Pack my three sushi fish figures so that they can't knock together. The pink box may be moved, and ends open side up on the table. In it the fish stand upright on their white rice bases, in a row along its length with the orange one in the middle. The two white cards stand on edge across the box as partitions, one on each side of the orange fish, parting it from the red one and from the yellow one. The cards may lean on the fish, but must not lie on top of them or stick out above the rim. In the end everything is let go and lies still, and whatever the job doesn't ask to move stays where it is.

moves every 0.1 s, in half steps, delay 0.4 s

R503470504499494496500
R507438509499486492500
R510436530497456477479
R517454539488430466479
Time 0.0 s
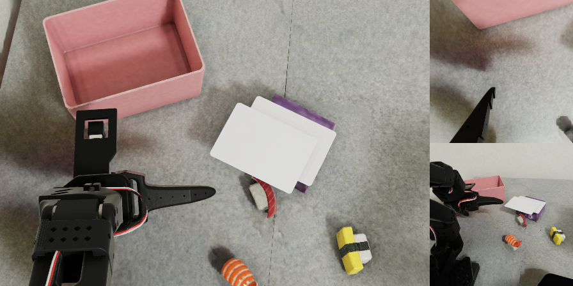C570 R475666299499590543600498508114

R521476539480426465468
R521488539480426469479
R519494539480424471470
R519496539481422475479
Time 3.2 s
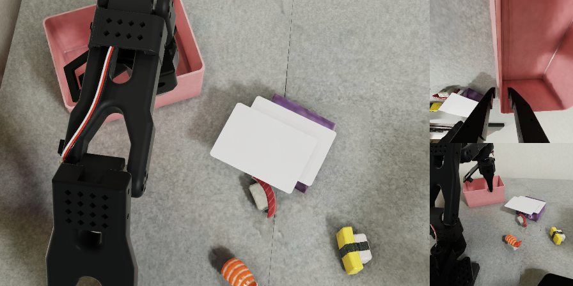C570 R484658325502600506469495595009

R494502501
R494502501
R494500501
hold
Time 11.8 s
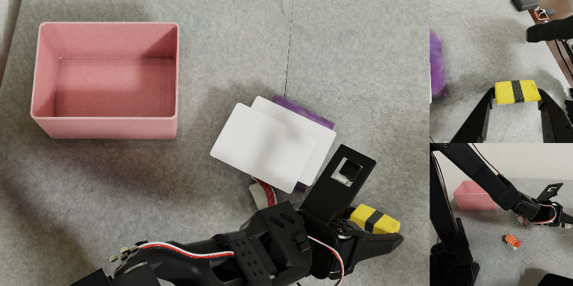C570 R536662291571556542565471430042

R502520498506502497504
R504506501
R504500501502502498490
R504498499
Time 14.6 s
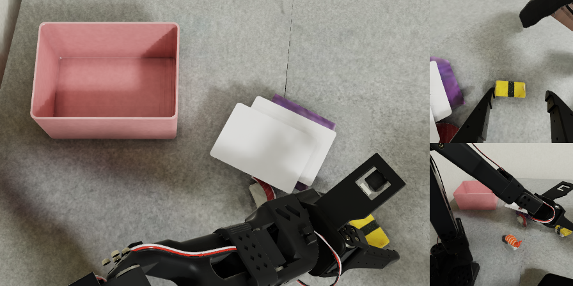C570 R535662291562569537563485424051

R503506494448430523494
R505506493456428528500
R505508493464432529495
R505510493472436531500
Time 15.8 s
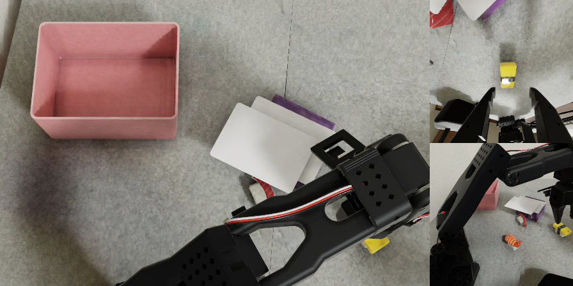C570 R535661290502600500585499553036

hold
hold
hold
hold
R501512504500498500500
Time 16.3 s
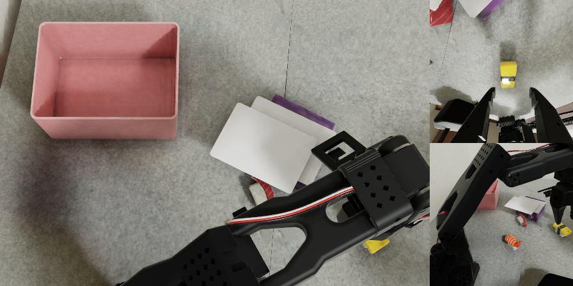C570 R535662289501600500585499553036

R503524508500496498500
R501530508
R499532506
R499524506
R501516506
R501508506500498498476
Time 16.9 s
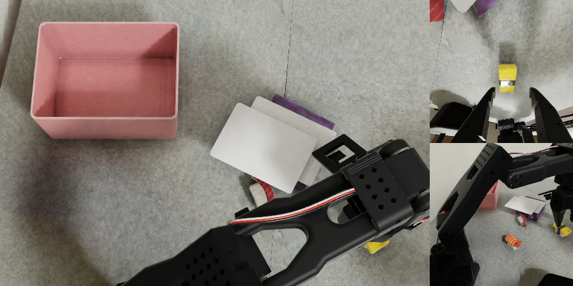C570 R536664289501600500585499553036

R501502504502498498476
R499500504500498498484
R499498504500498498491
R501498504500498498491
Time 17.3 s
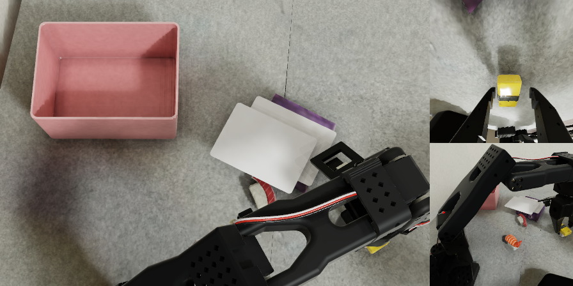C570 R536669289500600500585500553032

R501500504500500498491
hold
hold
hold
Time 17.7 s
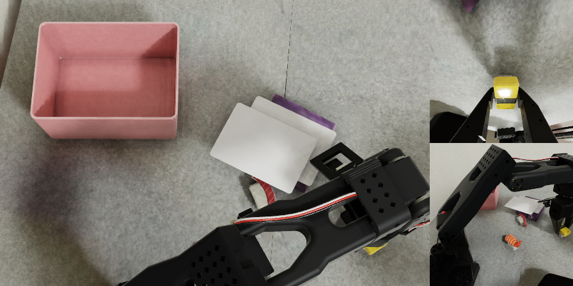C570 R536669290500600500585500553021

hold
R498456502503516494490
R498414502507534491490
R493386509517544478490
R486380514527548467490
R441416531522536483490
R403458548516526502490
R388486556515512506490
R385496557520504503490
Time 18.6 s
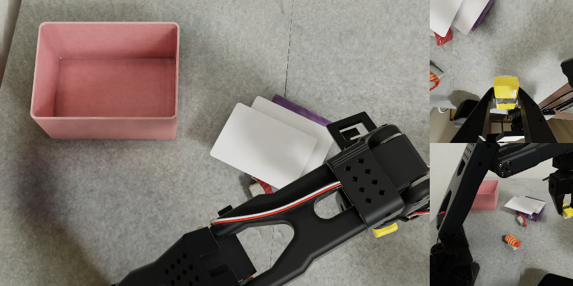C570 R535652291513599507595486529021

R381502557522498505490
R381502557526496505490
R382502555525496511490
R382502555522496515490
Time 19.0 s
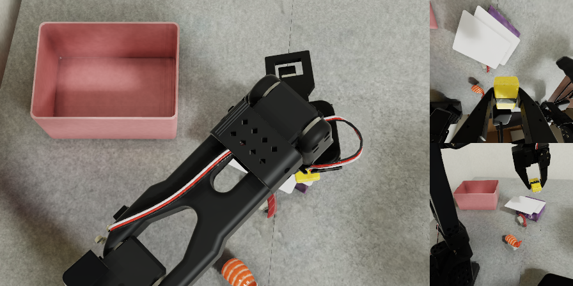C570 R516644300516597517598482508021

R382502555521498521490
R380506555519500525490
R401508545513504524490
R421506536508504519490
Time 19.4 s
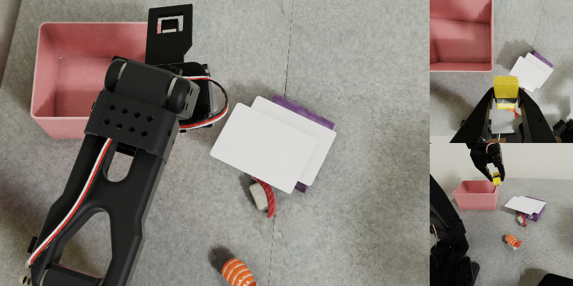C570 R491644313510593535599488505021

R459502519505502511490
R487502504
hold
hold
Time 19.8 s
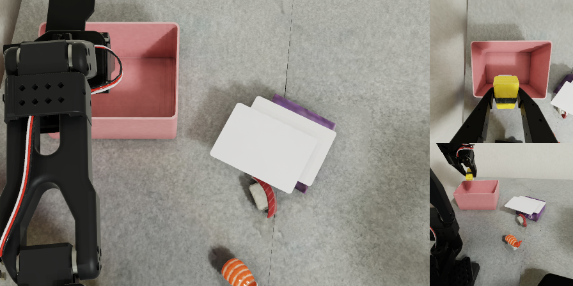C570 R469645323496589546600504502021

hold
R500520502496502499490
R499542504492500499490
R500560502486500498490
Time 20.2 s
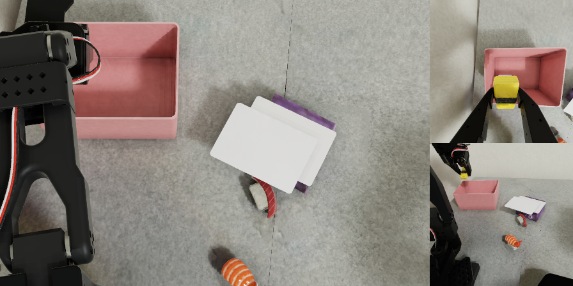C570 R466645325493588548600507502021

R500566502486500498490
R500568502486498496490
R500568502486498496490
R498552502488498498490
R498538500490500499490
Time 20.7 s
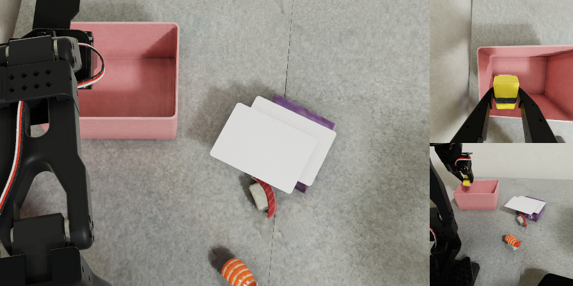C570 R466654326494589544600506501021

R500522502
R500514502
R500508502
hold
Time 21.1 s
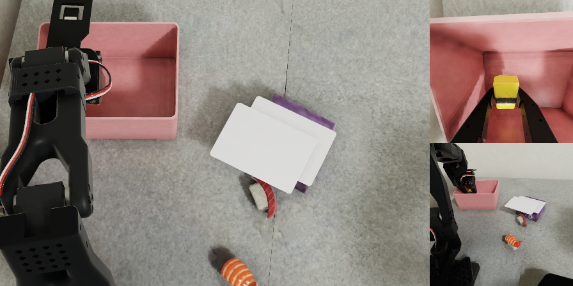C570 R466666326495593536600505501021

hold
hold
R500500500500500500514
R500500500500500500505
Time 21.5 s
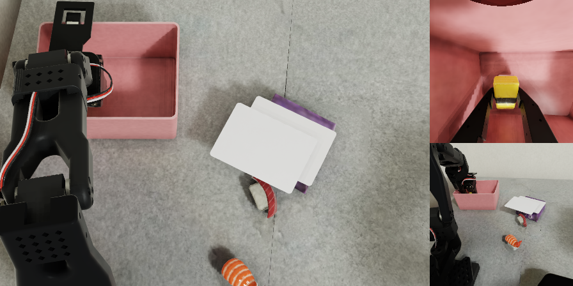C570 R466668327495594535600504501021

hold
hold
hold
hold
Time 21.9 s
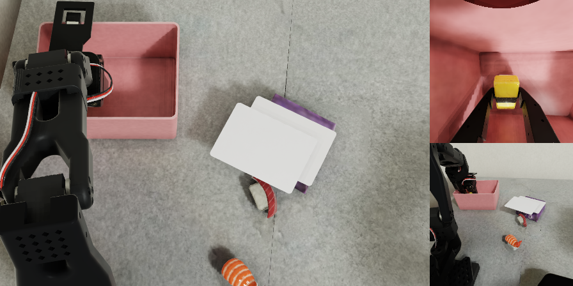C570 R466668327495594535600504501025

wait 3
R498484498
R499470494504498501500
R499436494512498502500
R499410492514500502500
R499416494514500502500
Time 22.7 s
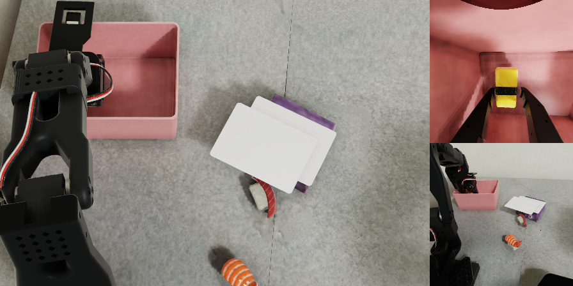C570 R466668327495594535600504501026

R499432496514498502500
R499464496506498501500
R500488498
hold
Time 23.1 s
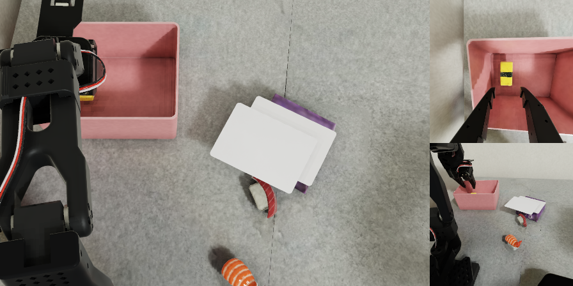C570 R466655326494591542600506502026

hold
hold
hold
hold
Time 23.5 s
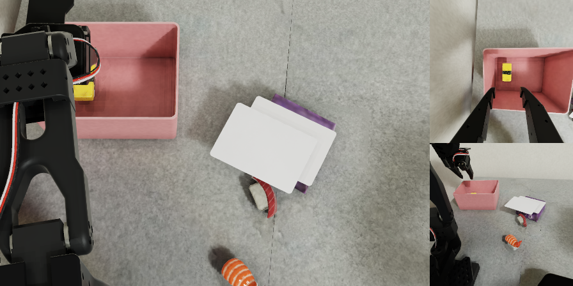C570 R465648326493588546600507502026

hold
hold
R516482486496480487500
R532466472490458472500
R553488449488452468500
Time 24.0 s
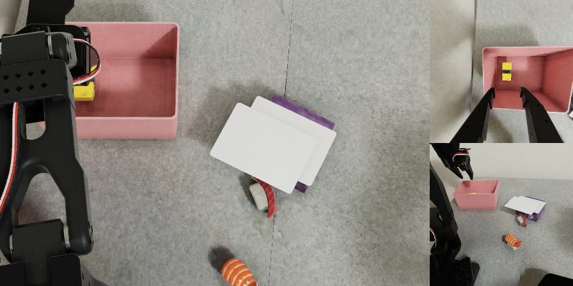C570 R465649325493589546600506502026

R575522425484452468500
R581538410476458471504
R581534408475464476500
R579534408474472484506
R579536410473482490500
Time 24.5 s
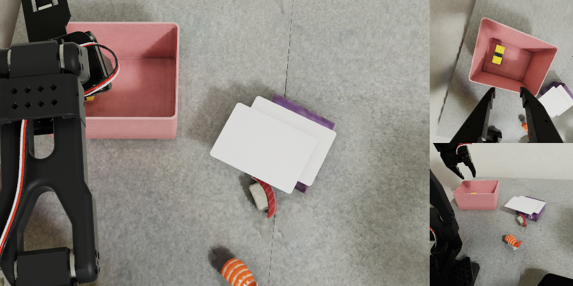C570 R472646316498593536592488536026

R579538410474492499500
R577538407475500505500
R565530422483506508500
R551526436488510511500
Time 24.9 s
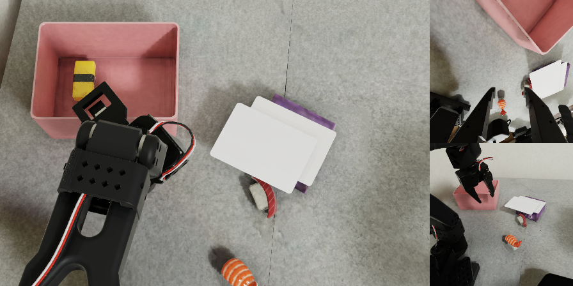C570 R488654298506598518574483565031

R527516465493506507500
R508506487497506504500
R504502499
R504502499
